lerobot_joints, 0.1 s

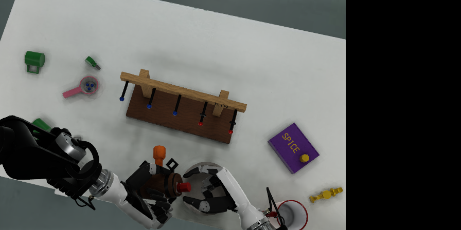R joints 19 -35 15 100 -54 -21 19, 260 -13 151, -18 93 32, 96 24 -13, 38, tips -57 128 164, -65 187 181, -59 123 127, -78 125 114, -99 131 105. L joints -91 30 36 -109 -133 15 18, 257 23 140, 65 -60 -47, -76 -44 -48, 52, tips 5 108 197, 4 192 200, 20 129 150, 41 136 144, 62 141 138. Camera 199 -2 1002, 23 7 -97, 28 -96 0
{"right_j1.pos": 19.3, "right_j2.pos": -35.0, "right_j3.pos": 15.1, "right_j4.pos": 99.7, "right_j5.pos": -54.1, "right_j6.pos": -20.7, "right_j7.pos": 18.8, "right_grip.pos": 55, "right_thumb_x.pos": -57.0, "right_thumb_y.pos": 128.4, "right_thumb_z.pos": 163.6, "right_index_x.pos": -65.4, "right_index_y.pos": 186.5, "right_index_z.pos": 181.1, "right_middle_x.pos": -59.4, "right_middle_y.pos": 123.0, "right_middle_z.pos": 126.6, "right_ring_x.pos": -78.3, "right_ring_y.pos": 124.5, "right_ring_z.pos": 114.3, "right_little_x.pos": -98.6, "right_little_y.pos": 131.4, "right_little_z.pos": 104.5, "left_j1.pos": -91.0, "left_j2.pos": 29.9, "left_j3.pos": 35.7, "left_j4.pos": -109.3, "left_j5.pos": -132.6, "left_j6.pos": 15.2, "left_j7.pos": 18.4, "left_grip.pos": 82, "left_thumb_x.pos": 4.8, "left_thumb_y.pos": 108.1, "left_thumb_z.pos": 197.0, "left_index_x.pos": 3.8, "left_index_y.pos": 192.3, "left_index_z.pos": 199.8, "left_middle_x.pos": 19.7, "left_middle_y.pos": 128.8, "left_middle_z.pos": 149.7, "left_ring_x.pos": 40.9, "left_ring_y.pos": 135.6, "left_ring_z.pos": 144.0, "left_little_x.pos": 61.9, "left_little_y.pos": 141.4, "left_little_z.pos": 138.4}

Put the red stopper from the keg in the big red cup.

{"right_j1.pos": 19.2, "right_j2.pos": -34.9, "right_j3.pos": 15.1, "right_j4.pos": 99.5, "right_j5.pos": -54.4, "right_j6.pos": -20.9, "right_j7.pos": 19.1, "right_grip.pos": 0, "right_thumb_x.pos": -56.7, "right_thumb_y.pos": 133.9, "right_thumb_z.pos": 161.8, "right_index_x.pos": -66.0, "right_index_y.pos": 174.4, "right_index_z.pos": 180.8, "right_middle_x.pos": -59.4, "right_middle_y.pos": 123.0, "right_middle_z.pos": 126.6, "right_ring_x.pos": -78.3, "right_ring_y.pos": 124.5, "right_ring_z.pos": 114.3, "right_little_x.pos": -98.6, "right_little_y.pos": 131.4, "right_little_z.pos": 104.5, "left_j1.pos": -91.0, "left_j2.pos": 29.9, "left_j3.pos": 35.6, "left_j4.pos": -109.3, "left_j5.pos": -132.6, "left_j6.pos": 15.2, "left_j7.pos": 18.4, "left_grip.pos": 7, "left_thumb_x.pos": 4.8, "left_thumb_y.pos": 108.1, "left_thumb_z.pos": 197.0, "left_index_x.pos": 3.8, "left_index_y.pos": 192.2, "left_index_z.pos": 199.8, "left_middle_x.pos": 19.7, "left_middle_y.pos": 128.8, "left_middle_z.pos": 149.7, "left_ring_x.pos": 40.9, "left_ring_y.pos": 135.6, "left_ring_z.pos": 144.0, "left_little_x.pos": 61.9, "left_little_y.pos": 141.4, "left_little_z.pos": 138.4}
